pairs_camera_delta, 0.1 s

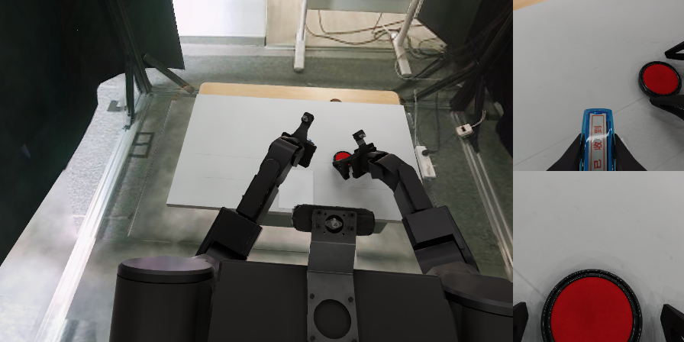R 296 -41 1098, -44 -18 88, 84 -44 33, 93. L 142 -72 988, 43 -16 89, 84 44 -32, 18. Camera 886, 0 -58 -81

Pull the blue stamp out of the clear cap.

R: position x=+0 y=+0 z=+0 rotation rx=-0.1 ry=-0.1 rz=-0.1 grip=+2 | L: position x=-5 y=+1 z=+4 rotation rx=-0.2 ry=-0.4 rz=-0.4 grip=-18
